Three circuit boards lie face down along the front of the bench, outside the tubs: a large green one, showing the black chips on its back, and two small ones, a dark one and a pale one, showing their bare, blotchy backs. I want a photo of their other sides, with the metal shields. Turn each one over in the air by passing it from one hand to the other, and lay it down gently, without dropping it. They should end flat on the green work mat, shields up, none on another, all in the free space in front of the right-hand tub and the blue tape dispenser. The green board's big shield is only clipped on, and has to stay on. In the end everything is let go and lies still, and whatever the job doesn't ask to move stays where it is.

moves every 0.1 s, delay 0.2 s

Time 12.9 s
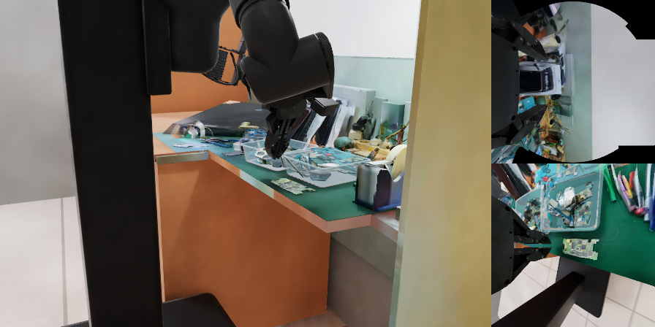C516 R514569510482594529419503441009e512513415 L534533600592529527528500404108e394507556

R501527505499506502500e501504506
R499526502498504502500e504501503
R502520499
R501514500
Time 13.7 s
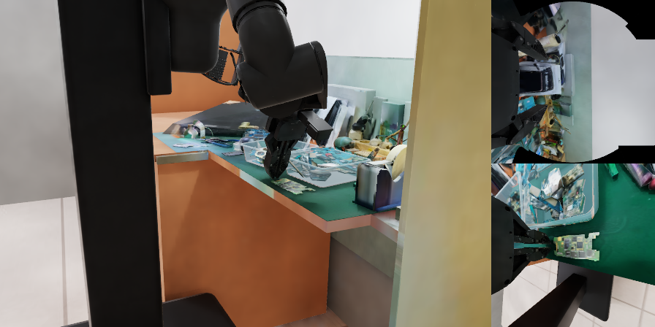C516 R514582512482594529415499448009e511515418 L534533600592529527528500404108e394507556

R504500494e507493493
R506500491
R506501491499500498500
R507501489498501498500
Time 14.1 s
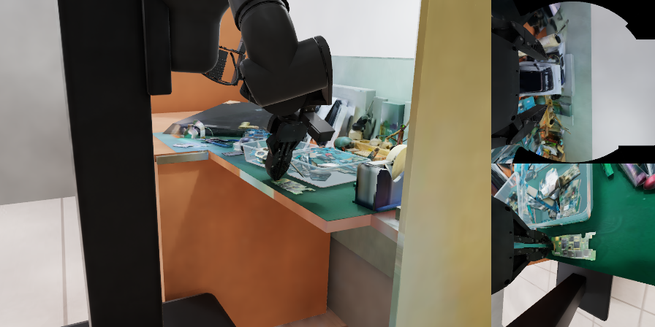C516 R515583510481594529415499448009e513513416 L534533600592529527528500404108e394507556

R506501487497501498500
R507501483496501498500
R508501481495500498500
R509501480495500498500
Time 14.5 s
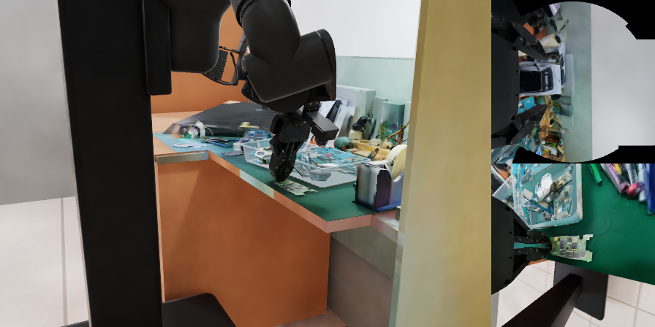C516 R518583505485595526414500449009e514511413 L534533600592529527528500404108e394507556

R510501480496501498500
R510501480496501497500
R510501479496501497500e509489491
R509501480495501498500e509489492
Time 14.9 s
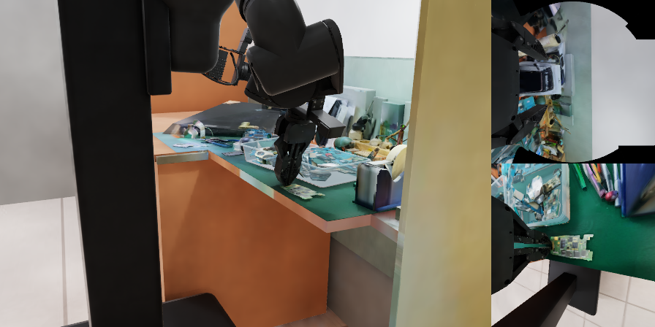C516 R522583497488597521414500449009e516507410 L534533600592529527528500404108e394507556

R510501479495501498500
R510501481496501497500
R510501480496501497500
R508501483496500498500
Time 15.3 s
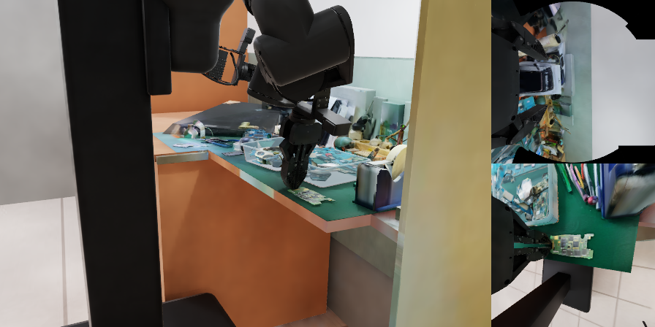C516 R525583490491598515413500450009e518504407 L534533600592529527528500404108e394507556

R508501485496500499500
R506501489
R505501492498501499500
R503495496499501499509
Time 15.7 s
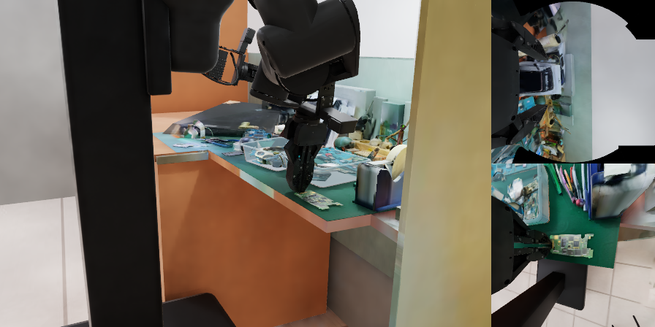C516 R528583485493599511414499450009e519501405 L534533600592529527528500404108e394507556

R500490499500501499509
R502477499500505498526e510495501
R502468495499509498522e514495503
R508462487498512497534
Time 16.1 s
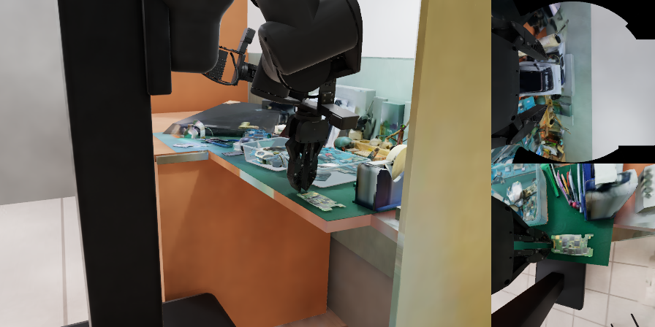C516 R528579483494599510411500454021e521499405 L534533600592529527528500404108e394507556

R510462479497515497525
R512484482496507498526
R512507490495497499515
R510515496495495500509
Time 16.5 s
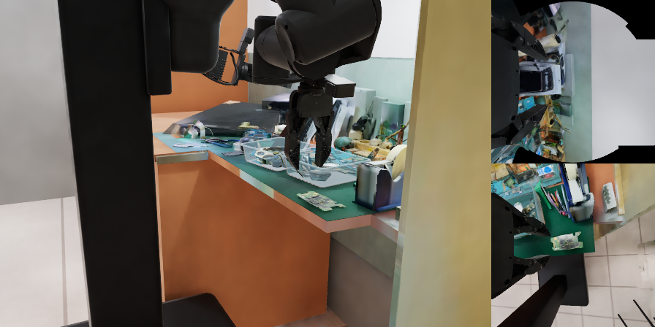C516 R531567476499600506405501468057e525497405 L534533600592529527528500404108e394507556

R507515501497496500500
R503509503
R502503501
hold
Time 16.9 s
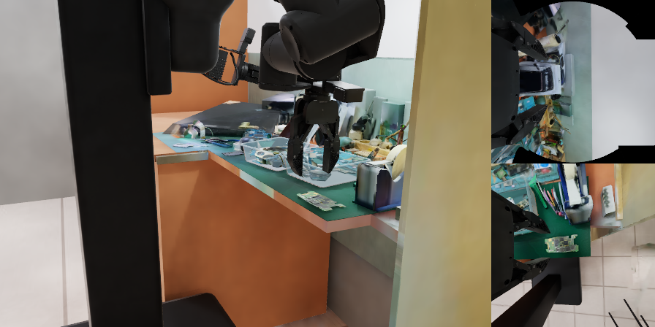C516 R534572475499600501407499462065e526497405 L534533600592529527528500404108e394507556

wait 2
R501504502500498500500
R501508503500495500500
R501516503500494500500 Le495495518
R502523503500495500500 Le494494523
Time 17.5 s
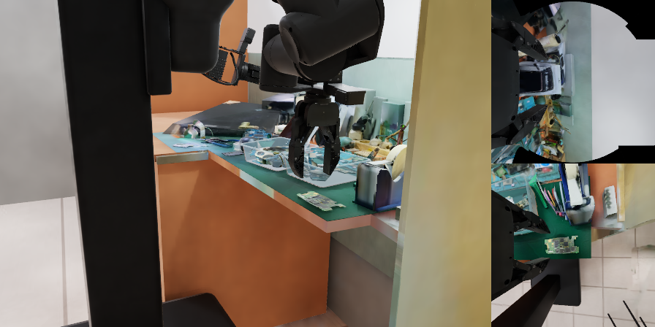C516 R534574476499600501409499459065e526497406 L534533600592529527528500404108e394506557

R501524502 L500502498
R500521500 L500502498
R499515500
R499511499 Le497496512
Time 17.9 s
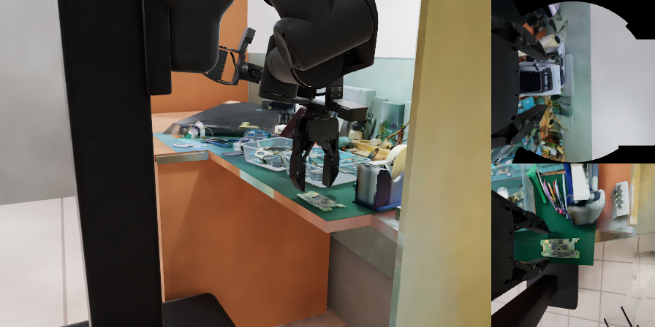C516 R535582478499600502411500455065e524499406 L535533600592528527528500404108e393505562

R500505500 Le497496512
L499502499
R500500500500500500482 L499502499
R500500500500500499482
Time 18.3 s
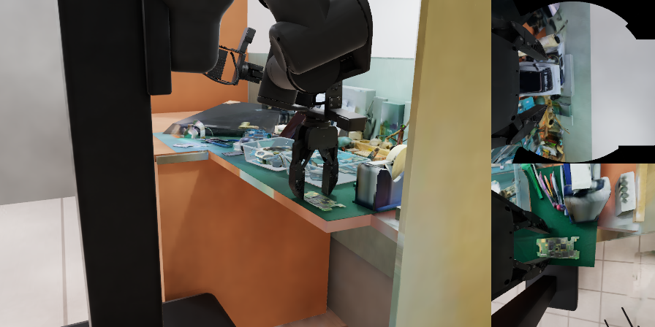C516 R535585477499600501411499455065e523500406 L535533600592528527528500404108e392504565

R500500500500500500486e505497501
R500500500500500500494 L500500500
R500500500
R499505500
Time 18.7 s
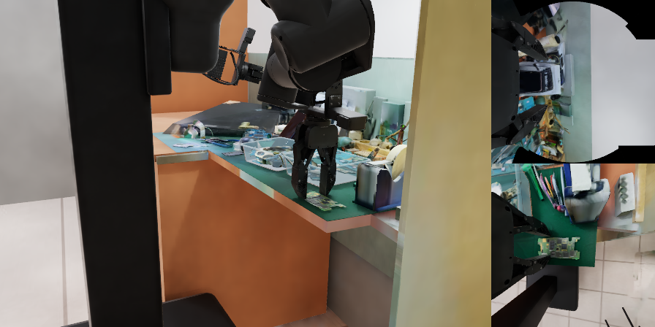C516 R535584478499600502411500455051e524500406 L534533600592529527528500404108e392504565

R499505500
R499504499500500500507
R499503499
R499502498
R499501498
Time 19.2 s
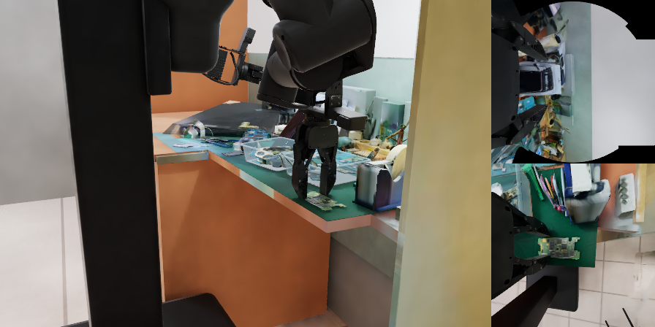C516 R535584478499600502411500455051e524499406 L534533600592529527528500404108e392504565

R498500498
R498500498
R498500498499500500490
R499500498
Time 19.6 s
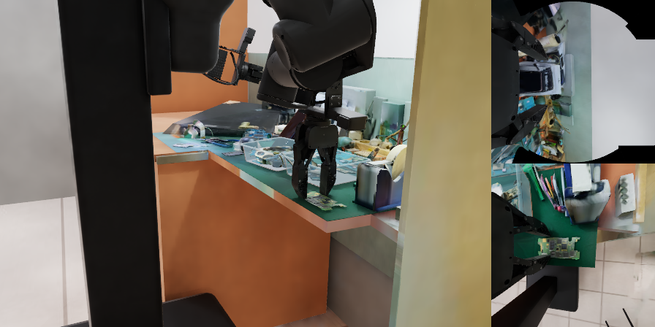C516 R535584478499600502411500455051e524499406 L534533600592529527528500404108e392504565

R500493500
R500486500501500499490
R501474504505497493490 L500500499497502500500
R500466505507494488490 L500500498494505501500e498496512
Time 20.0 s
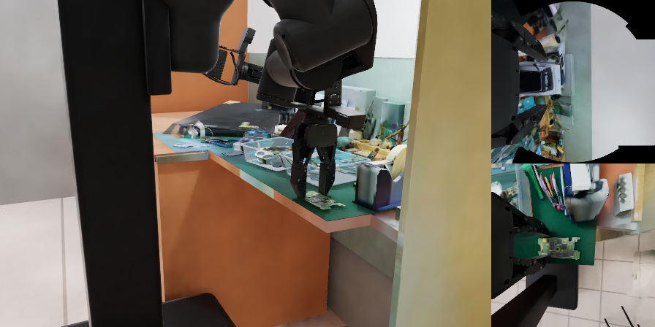C516 R534583477499600502410500455051e524499406 L534533600592529527528500404108e392504565

R493466510510490483490 L499500493488510502500e498495518
R490469514513488478490 L499501486484514503500
R483475515515488478490 L498501473481517504491
R481480515515488479490e469483477 L498501461478521505491
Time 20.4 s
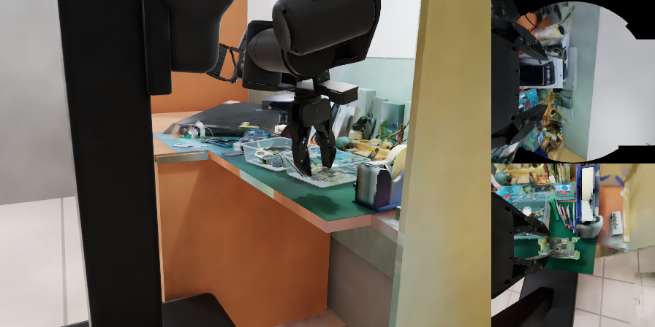C516 R537567483526594519421533448051e521493400 L534534595594534508515482403108e392503571

R481485514514489480490e472483480 L496502451478523506484
R483488513514490481490 L495504449479523507488
R483489514515490481490 L494505443479524509485
R485489515515490479490 L494505440479525509489
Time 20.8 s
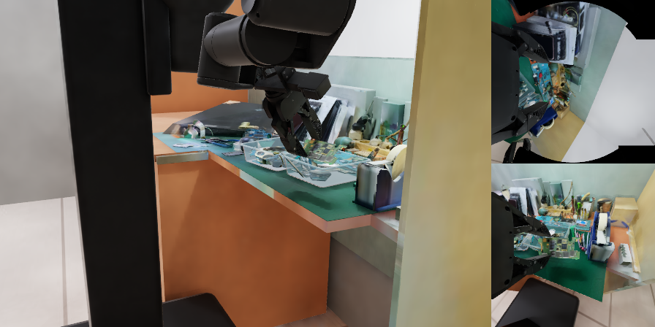C516 R533558491550573547447568450051e512488393 L533535574586537466487451414093e397504582

R484490517516491478490 L493504438479525510486
R485488520518491477490 L492505437479525511490
R484489521519491477490 L491504437480525511491
R485488522519492477490e478523510 L490504437480525512495
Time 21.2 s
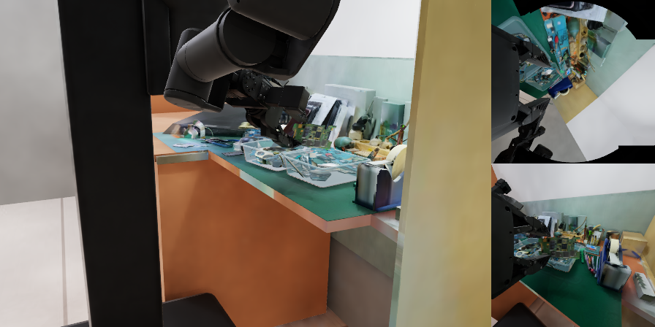C516 R529551500561538569480592467051e506489392 L529537548561531427470424442078e411508594

R486488523519493476490e475528515 L490503444482523512500
R488488523519495475490 L492502450483521511500
R488490522517496478490 L494501463487515508500
R490489521516496480490 L496502474491510506500
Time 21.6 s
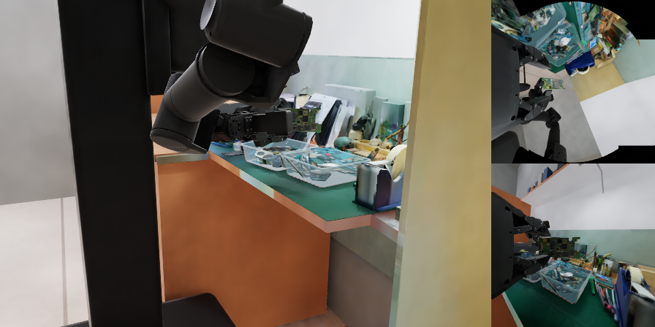C516 R523545508559500581511599492051e500497397 L525538527533518407469409472074e427515598

R494492516512498484490 L498502488496505503500e514499505
R497495512508499489490 L500501495e506496509
R499497506504499494490 L500502500
R501499502
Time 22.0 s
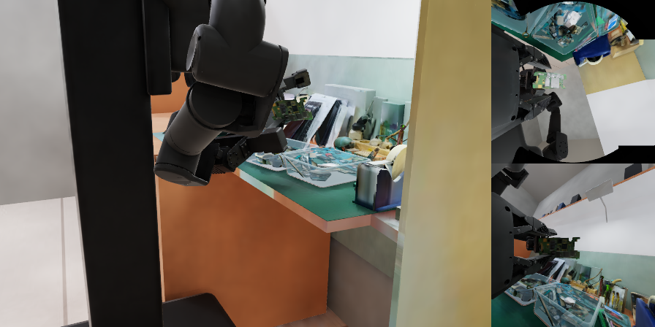C516 R518541515551467579537592515051e494508406 L523538518520509403473405486073e438518598

hold
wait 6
L501502495502500497500
L501503490503500493500
L501501480502501493500
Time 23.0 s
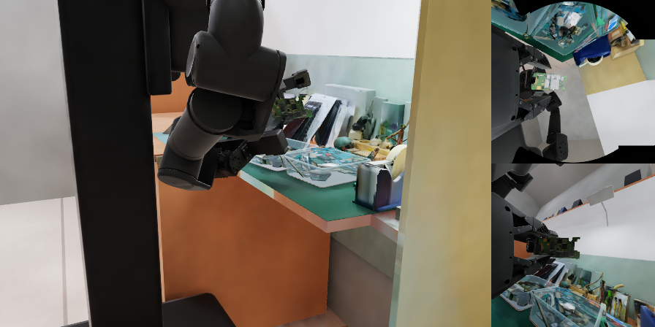C516 R518540516550465579538591516051e493510407 L524539518521510403472405484073e438517599

L502502472501501495500
L503500476
L501499483
L501500492
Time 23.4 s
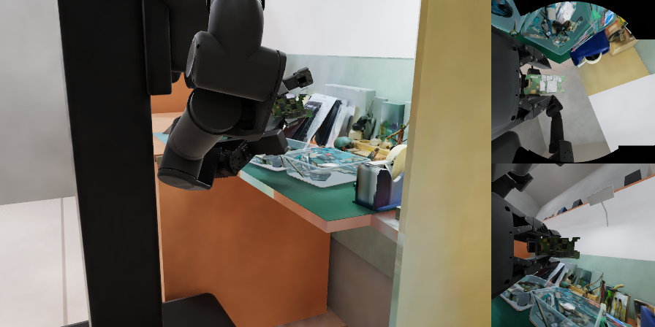C516 R518540516550465579539591516051e493510407 L525540511521511403465408482073e438519596

L500500496
L500500499500500500473
L500499499500500500473
L500499499500500500478
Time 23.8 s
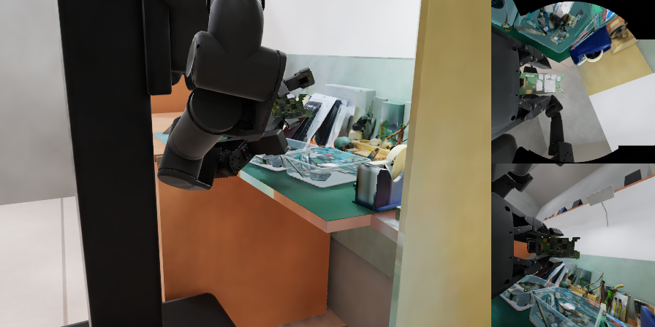C516 R518540516550465579539591516051e493510407 L525540508521511403464408482071e439520594

L500500500500500500492
L500500500500500500493
L500500500500500500493
R500499501500500500516 L500500500500500500493
R500499500500500500516
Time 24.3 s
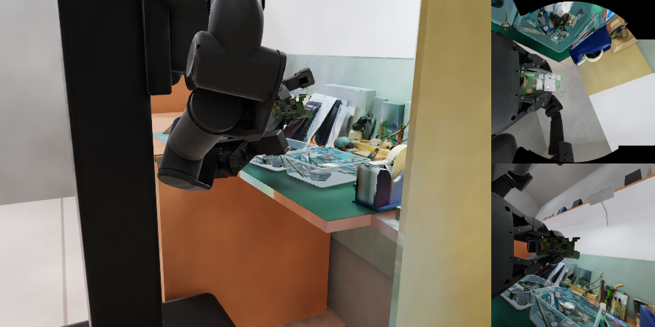C516 R518541516550465579539591515051e494510407 L525540508521511403464408482053e439520594

R500500500500500501513
R501501499500501501505
R497504494 L500501502503501499490
R493507488499500500500 L499502504506502497490
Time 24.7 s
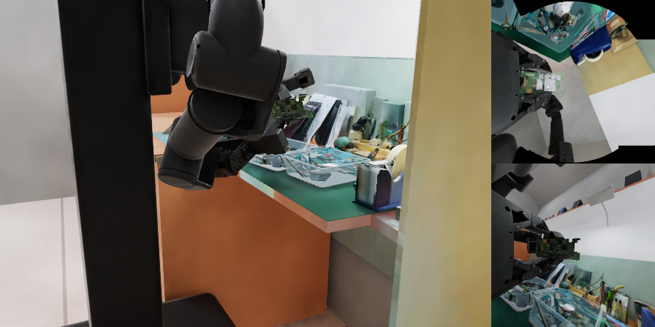C516 R518540516550465579539591516065e493509407 L525540508521511403464408482053e440520595

R481511478493499496500 L500506496513506493490
R471513470487498492500 L501513486518509491490
R462511471483493490500 L505518467521512485490
R459506474482490490500 L508525454523514481504
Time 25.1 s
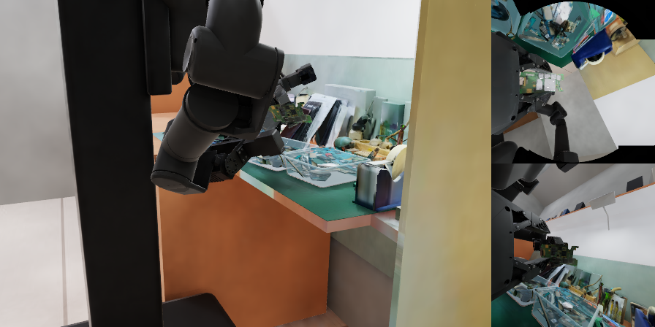C516 R512542509546467582546588510065e493506404 L526544507515527405457415469053e445520594

R470504480487491493500e503478481 L508526442522514478500
R479505485491492496500e501483486 L510527440522513476490
R492505492495496498500 L510526438520512475490
R499504495 L513525439519511473490
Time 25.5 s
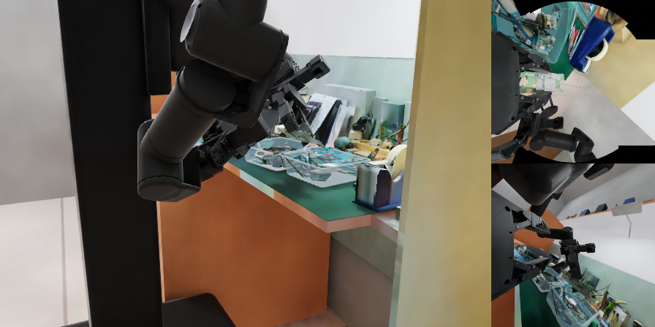C516 R499542501530477592556583502065e494500398 L532557488513555417430446453053e461522588

R501502499 L512524447518508475490
R501502499 L511520452515507478504
R501502499 L508514465511505484500
R501502499 L505510476508503488490
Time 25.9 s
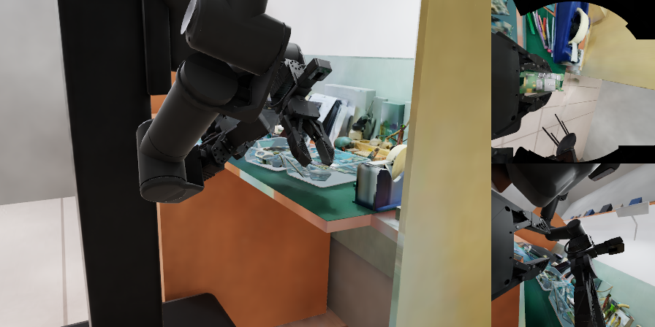C516 R498543501529478593556583502065e494498397 L539566467528567432413488452053e473522576

R501502499 L503505489504501494490
R500502499 L498502495
L500500500
L500500500500500500504
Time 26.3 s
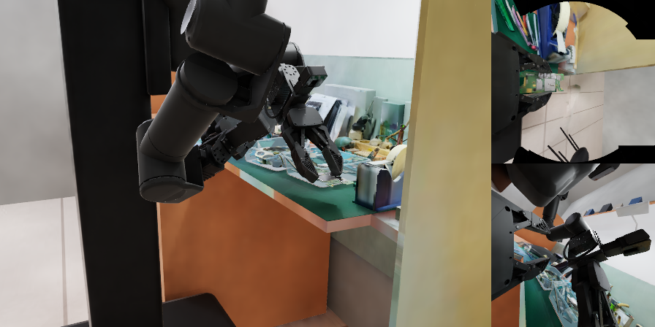C516 R498543500529479593556583501065e494498396 L541568461533569436411500454053e478522570

hold
L499506500500500500490
L499511501
L498522501
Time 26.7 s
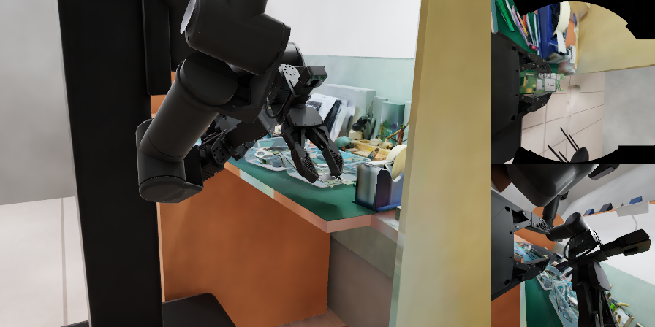C516 R498543500529479593556583501065e494498396 L541569461534569436411500454053e477522570

L497529501
L496528501
L496522501
L497514500500501501504
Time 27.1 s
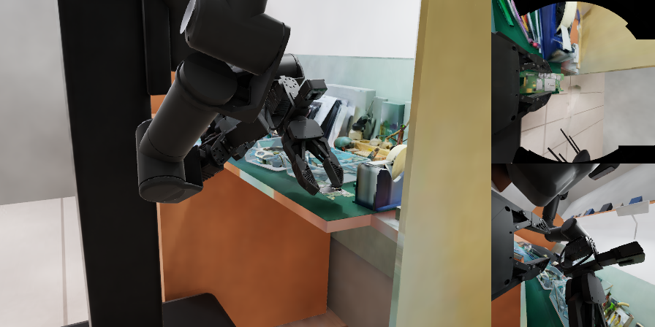C516 R498543500530479593556583501065e494498396 L541576461534569436411500454053e477522571

L497511500500501501490
L499506501500500500493
L499503501500500500493
L499501500500500500493
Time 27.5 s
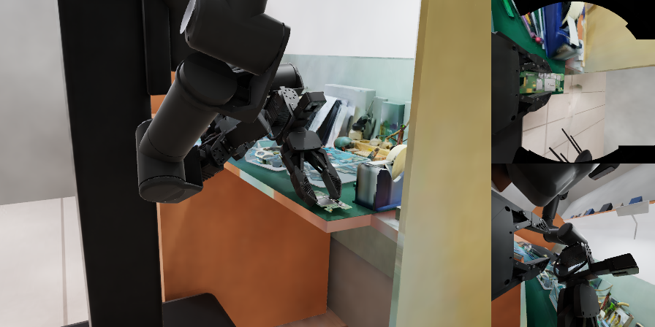C516 R498543500530479593556583501065e494498396 L541582461533569435411500454053e476523570

hold
L498501500
L498501500
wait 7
L500500500500500500514
L500500500500500500509
L500500500500500500507
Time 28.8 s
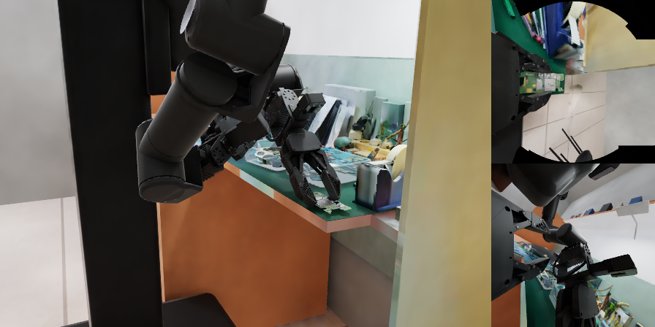C516 R498543500530479593556583501065e494498396 L541582461533569436411500454054e476523571

hold
L499494503500501500500
L497487506501502500500
L494478516503508498500
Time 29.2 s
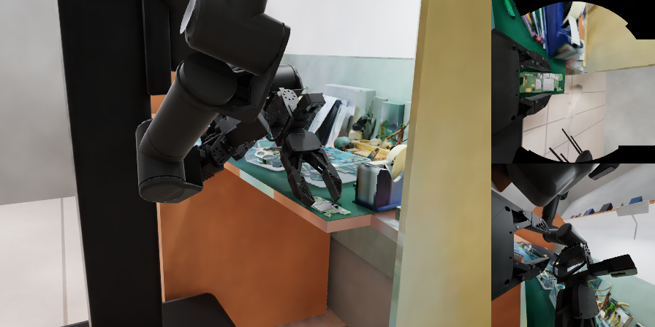C516 R498543500530479593556583501065e494498396 L540581461533569435411500455062e476522572

L491472525505514497500
L487474542509522494500
L482475551512527493500
L481482560514527492500
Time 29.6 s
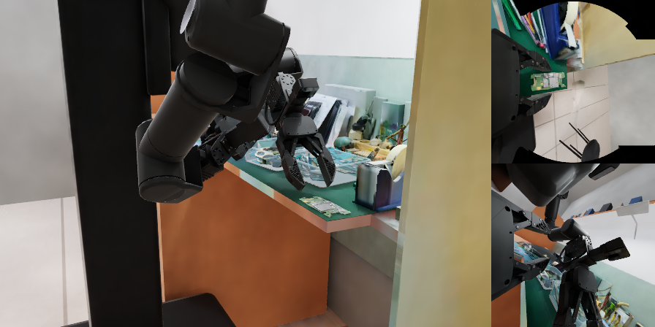C516 R498543500530479593556583501065e494498396 L535574469524572435405503469062e480517581

L480485559513526491500
L478491561513524492500
L478493561513523492500
L478495562513521492495
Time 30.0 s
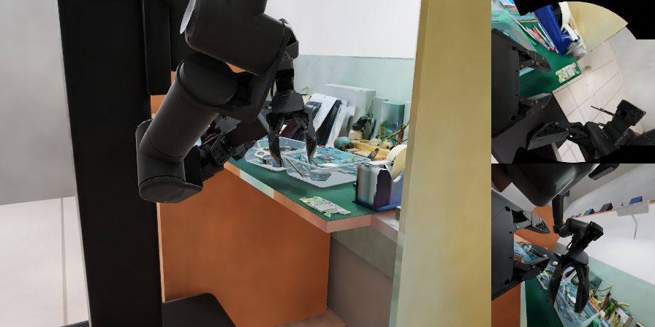C516 R498543500530479593556583501065e494498396 L524566494506582444402516512062e490497604

L477496562513520493495
L475498562513519494495
L476499561513518494500e480461529
L475501562513516494500e474466527
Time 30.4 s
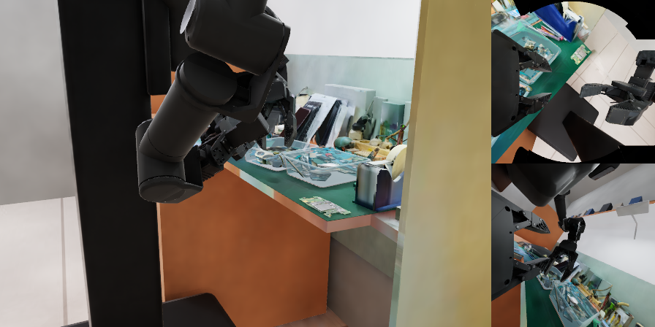C516 R498543500530479593556583501065e494498396 L515565514501590456410520540058e488480617

L474502561513515495500
L473504561513514496500
L475505561513513496500
L474506561513511497500
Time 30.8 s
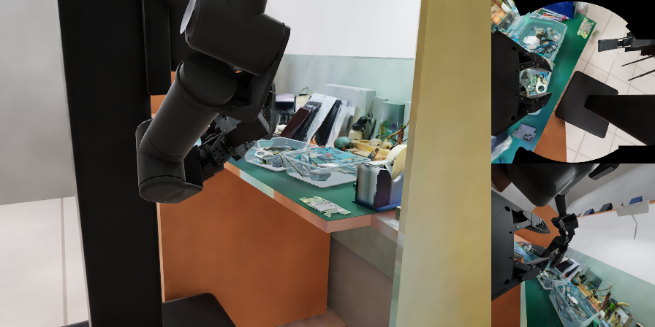C516 R498543500530479593556583501065e494498396 L504566541501597475426517566057e476465628

L474507561513510497500e455484515
L476508555512508498500e455491512
L478509548511506499500
L485507536509505499500
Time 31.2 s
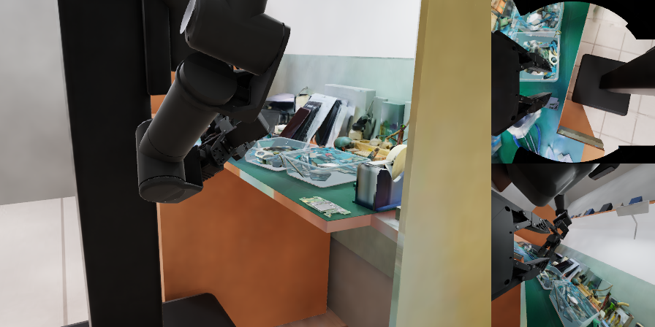C516 R498543500530479593556583501065e494498396 L493569564503600493438507578056e462457634

L489506528507503499500
L495503515503501499500e484501501
L498501506e491502501
L502500502
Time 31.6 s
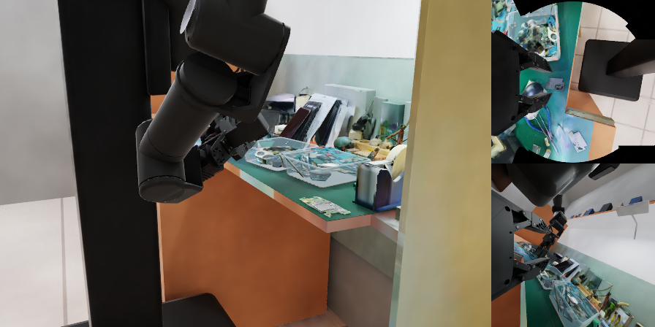C516 R498543500530479593556583501065e494498396 L488571574504600501443501582056e453456635

L502500502
L502500502
L502500502
L501500502
L501500502
L501500502
L501500502
L501500502
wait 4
L501504500500503501500
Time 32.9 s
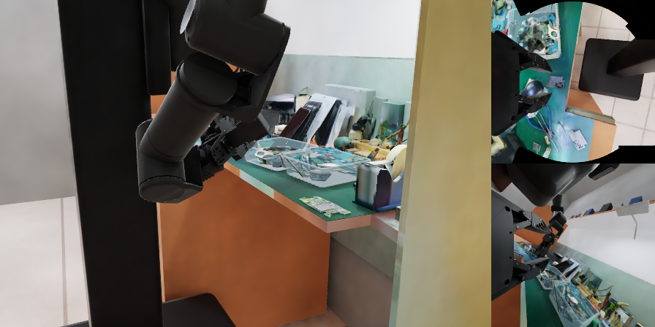C516 R498543500530479593556583501065e494498396 L488571575504600502443501582056e452456635

L501508500501506501500
L502518499501509500500
L501526498500510500500
L499526499500506501500e517514496
L499522499e510515497
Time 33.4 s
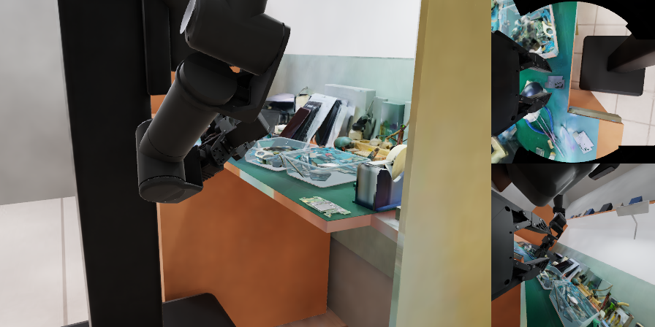C516 R498543500530479593556583501065e494498396 L489577576504600502452500588056e458458634

L499515498
L499510498
L500505499
L501502499
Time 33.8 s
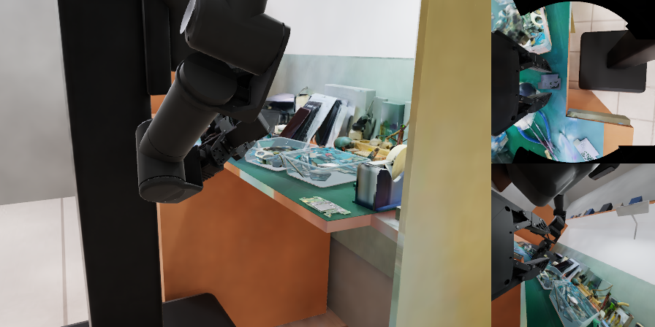C516 R498543500530479593556583501065e494498396 L488584576503600502453499588056e462461633

L501500499500500500479
L501500498499500500479
L500500498499500500484
L499501500500499500494
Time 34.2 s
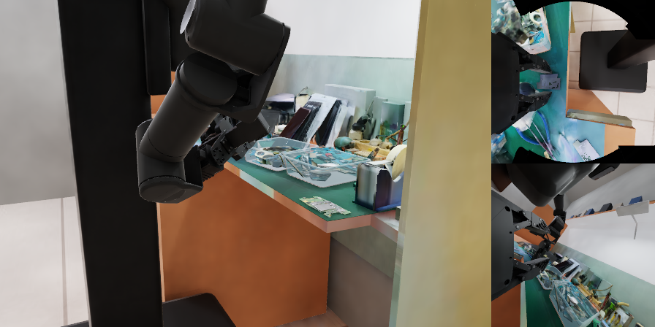C516 R498543500530479593556583501065e494498396 L489584575503600502453500588042e462462633

L499499499500499500492
L499497499500500500492
L499491499499500500492
L500485498
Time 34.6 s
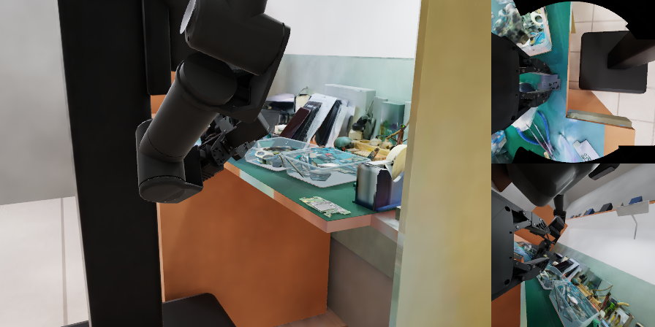C516 R498543500530479593556583501065e494498396 L489584576503600502453500588040e461461634

L503473493494497501490
L507463488489494502490
L519458476481490502490
L528458465474488502490
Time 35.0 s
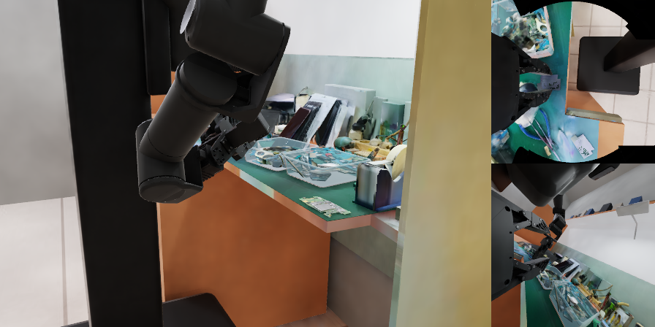C516 R498543500530479593556583501065e494498396 L488576574501600496450504587040e456458635

L534462462472489502490
L534467460472490504490e509501500
R502499500501503498500 L532471457471492506490e524506498
R503498500502506495500 L530473454470493506490
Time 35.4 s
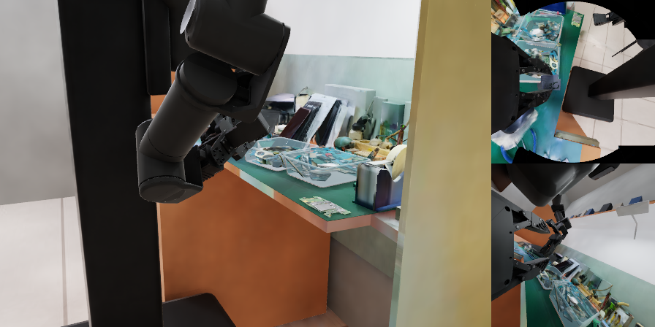C516 R498543500530479593556583501065e493499397 L499558557499589455435534568040e452453635

R516490504500505493513 L529474454470495508490
R529482507498504492513e506492494 L527475452470497509490
R543479513496497496519e528479486 L526476452471498511490
R545483518494490501513 L524476451471499512490
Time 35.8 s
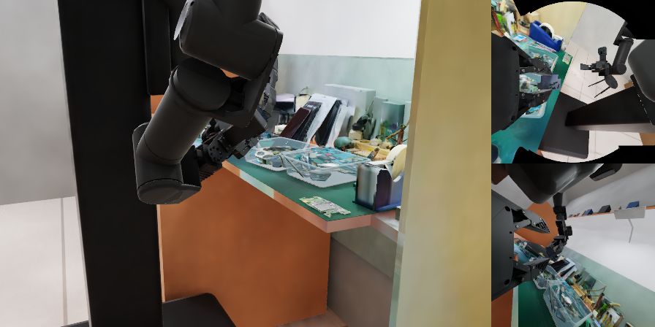C516 R504540502534477591563578497074e495498397 L511546537496560420426552543040e467459632

R537485516495490500508 L522478456474500511490e537544475
R527488514497493500500 L518480461477500511490e528545474
R512494508499496501500 L513485471483500509490
R506496502 L508490479488501506490
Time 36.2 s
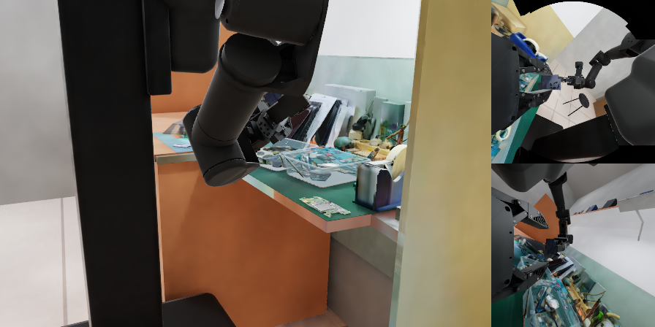C516 R517536508524484596561579498086e506490393 L519536522491529405419553524040e482470625

L504495490494500503490
L501499495
hold
hold
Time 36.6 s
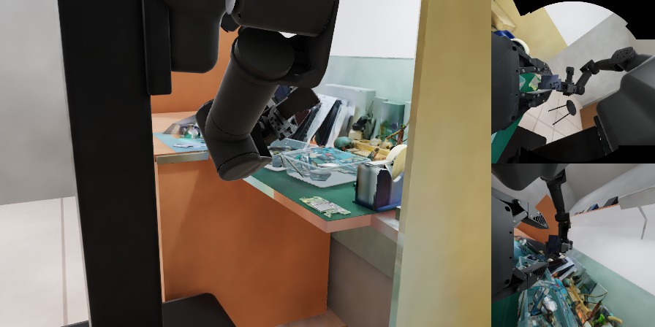C516 R519535509523485596561579498087e509489392 L522533515489515402415550517040e487478619

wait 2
R500499505501499504500
R500497509502498508500
R503494519503498508500
R505493526502499507500
R506493523502500503500
